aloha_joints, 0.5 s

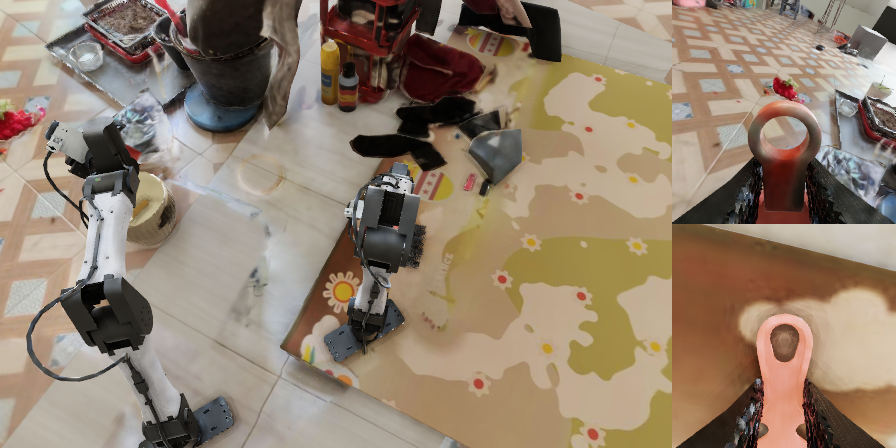R joints -44 98 52 -44 -11 -89, 216 -394 16, 13 13 -98, 70 -71 -1, 28. L joints -18 123 119 -16 -45 -34, 605 171 314, 84 48 -26, 54 -78 31, 30. Camera -185 -43 1027, 42 -24 -88, -50 -87 0
[-0.306, 2.153, 2.071, -0.285, -0.789, -0.587, 0.32, -0.769, 1.703, 0.909, -0.775, -0.194, -1.556, 0.30]

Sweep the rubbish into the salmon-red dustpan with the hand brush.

[-0.255, 2.033, 2.002, -0.565, -0.776, -0.888, 0.00, -0.769, 1.703, 0.909, -0.775, -0.194, -1.556, 0.00]
